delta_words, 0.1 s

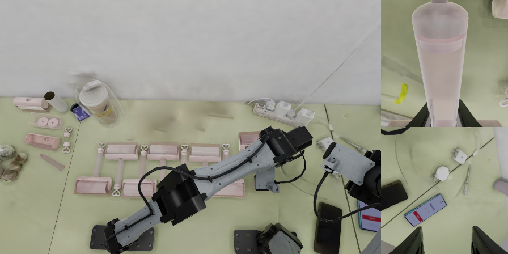R 386 497 99, 31 88 35, 44 -46 77, 43. L 225 714 191, 10 98 19, -99 11 -2, 20. Camera 811, 0 92 39, 100 0 0

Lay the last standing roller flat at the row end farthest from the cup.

R right 0 open 1 L left 6 down 19 near 14 tipnear 1 cw 2 tipleft 5 close 20
